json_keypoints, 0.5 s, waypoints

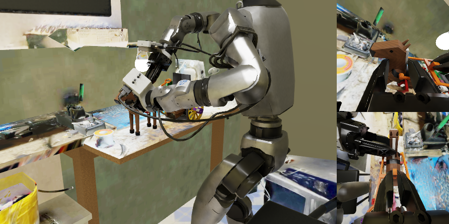R 225 187 148, 2 64 -77, 100 -1 2, 7. L 221 256 114, 98 -14 -17, -2 -83 56, 33. Camera -363 749 302, 64 -71 -29, -74 -67 0
{"right": {"points": [223.2, 110.2, 240.5, 211.8, 187.2, 148.3, 238.7, 187.1, 148.7]}, "left": {"points": [104.1, 272.6, 134.2, 220.8, 234.5, 128.4, 221.7, 278.2, 99.2]}}

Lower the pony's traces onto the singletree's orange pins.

{"right": {"points": [224.5, 104.5, 229.7, 214.7, 180.9, 136.9, 239.1, 180.8, 137.4]}, "left": {"points": [104.4, 273.3, 136.0, 221.0, 248.2, 119.4, 221.3, 264.8, 108.3]}}
